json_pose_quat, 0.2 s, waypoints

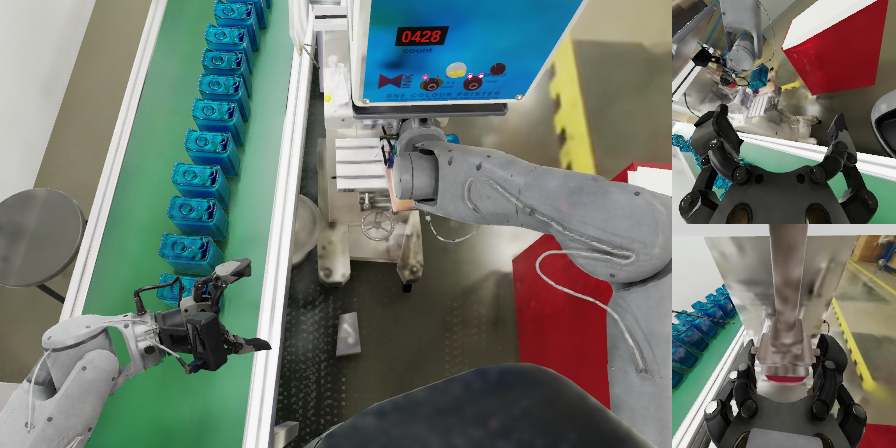R 724 -253 239, 97 -22 -11, -22 -97 1, 80. L 362 105 248, 8 -97 -21, -82 5 -57, 120. Camera 200 38 920, 35 -10 -93, -28 -96 0
{"right": {"position": [0.724, -0.253, 0.239], "rotation": [0.077, 0.742, -0.082, 0.661], "gripper": 0.080}, "left": {"position": [0.362, 0.105, 0.248], "rotation": [0.264, 0.387, -0.676, 0.569], "gripper": 0.120}}

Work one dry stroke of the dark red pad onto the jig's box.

{"right": {"position": [0.760, -0.263, 0.240], "rotation": [0.077, 0.740, -0.083, 0.663], "gripper": 0.060}, "left": {"gripper": 0.121}}
